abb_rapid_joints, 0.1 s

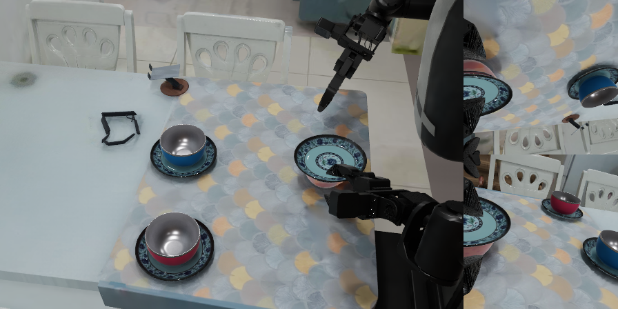R joints 36 -36 -28 -123 -92 65 11, 271 -199 133, 42 77 -49, 8 -56 -82, 45. L joints 47 27 11 -143 91 43 17, 248 84 139, 54 -65 -53, 3 -62 79, 44. Camera 343 879 995, 11 -70 -70, -99 -15 0
T_ROB_R: MoveAbsJ [35.8,-35.8,-28.0,-122.8,-91.7,65.4,10.6], vmax, fine, tool0;
T_ROB_R: g_MoveTo 44.8;
T_ROB_L: MoveAbsJ [47.3,27.4,10.6,-143.3,90.6,43.2,17.2], vmax, fine, tool0;
T_ROB_L: g_MoveTo 43.9;

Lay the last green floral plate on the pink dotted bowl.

T_ROB_R: MoveAbsJ [35.5,-36.6,-29.1,-122.5,-93.2,66.1,9.8], vmax, fine, tool0;
T_ROB_R: g_MoveTo 45.4;
T_ROB_L: MoveAbsJ [47.5,28.3,12.4,-143.7,92.5,43.5,17.7], vmax, fine, tool0;
T_ROB_L: g_MoveTo 44.7;
